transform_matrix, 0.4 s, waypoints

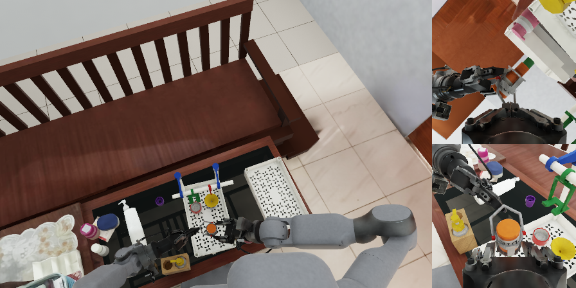R 303 68 206, 18 68 -71, 97 -25 0, 44. L 308 121 239, 41 -91 0, 66 30 -69, 0. Camera 65 52 1461, 44 -1 -90, -3 -100 -1
right matrix: 0.180 0.968 0.177 0.303 0.686 -0.252 0.683 0.068 0.705 -0.002 -0.709 0.206; gripper: 0.044
left matrix: -0.623 0.665 0.413 0.308 -0.286 0.298 -0.911 0.121 -0.728 -0.685 0.004 0.239; gripper: 0.000

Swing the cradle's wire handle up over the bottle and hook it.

right gripper: 0.000
left matrix: -0.625 0.666 0.408 0.303 -0.285 0.293 -0.913 0.091 -0.727 -0.686 0.006 0.264
